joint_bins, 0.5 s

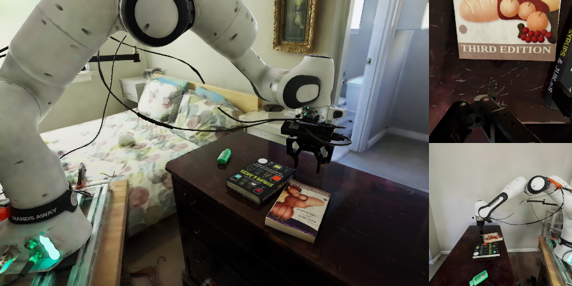R joints 2 48 5 -84 -7 132 -32, 716 71 79, 1 -2 -100, -68 74 -2, 67. Camera 280 -536 520, 19 88 -43, 97 -24 -6

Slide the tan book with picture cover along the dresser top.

126 132 128 136 128 124 126 191
